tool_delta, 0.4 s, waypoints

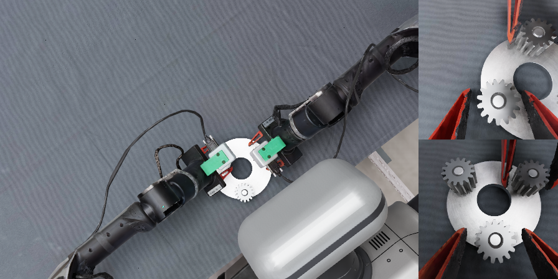R 119 1313 47, -53 76 -38, -60 -1 80, 58. L 25 1321 37, 51 76 39, 60 1 -80, 58. Camera 1344, 0 100 6, 100 0 0

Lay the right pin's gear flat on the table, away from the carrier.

R496499502500500499470 L500500500500500500501
